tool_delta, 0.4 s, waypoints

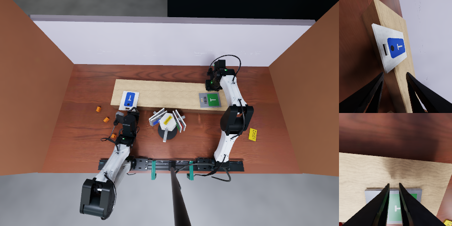R 285 787 461, -1 97 24, 100 -1 6, 20. L -215 776 288, -13 49 86, 28 -82 51, 44. Camera 896, 1 94 34, 100 -1 0

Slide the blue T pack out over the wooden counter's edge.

R501500499500499500501 L493462505493511471499
